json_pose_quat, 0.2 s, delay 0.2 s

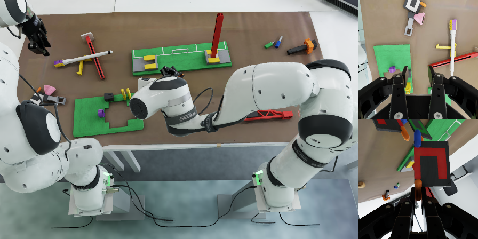R 340 7 230, 72 -37 -58, 66 62 43, 11. L 413 519 318, 0 -1 -100, 100 7 0, 40. Camera -249 16 1089, 42 0 -91, -2 -100 -1
{"right": {"position": [0.340, 0.007, 0.230], "rotation": [0.456, 0.438, 0.774, 0.020], "gripper": 0.011}, "left": {"position": [0.413, 0.519, 0.318], "rotation": [0.003, 0.682, 0.732, -0.001], "gripper": 0.040}}

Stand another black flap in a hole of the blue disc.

{"right": {"position": [0.380, 0.062, 0.191], "rotation": [0.490, 0.191, 0.846, -0.089], "gripper": 0.000}, "left": {"rotation": [0.003, 0.681, 0.732, 0.000]}}
